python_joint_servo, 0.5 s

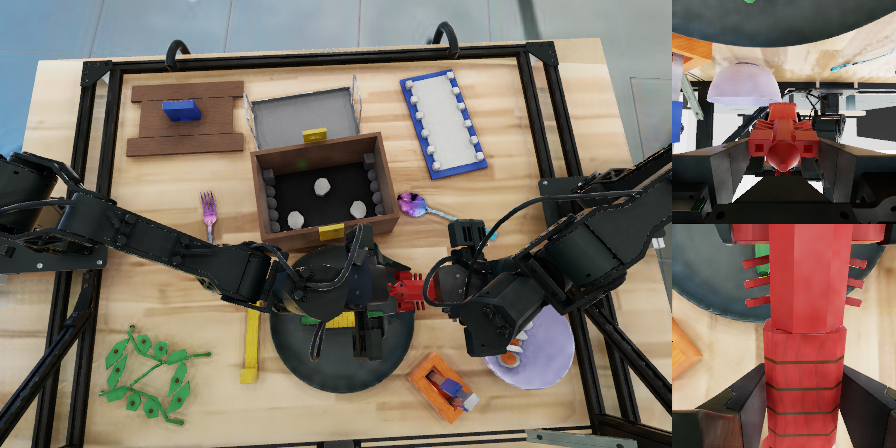R joints 33 83 57 -45 13 30, -140 -180 117, 1 37 -93, 100 0 1, 35. L joints -13 119 75 21 -18 -7, -139 -107 142, 0 -92 -38, 100 0 -1, 59. Camera -201 -3 748, 27 -1 -96, -5 -100 0
right.servo_j([0.581, 1.446, 1.001, -0.790, 0.225, 0.515])
right.gripper.move(0.035)
left.servo_j([-0.220, 2.086, 1.316, 0.373, -0.308, -0.120])
left.gripper.move(0.059)

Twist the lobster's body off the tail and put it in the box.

right.servo_j([0.581, 1.446, 1.001, -0.790, 0.224, 0.515])
right.gripper.move(0.000)
left.servo_j([-0.221, 2.087, 1.317, 0.373, -0.310, -0.120])
left.gripper.move(0.017)
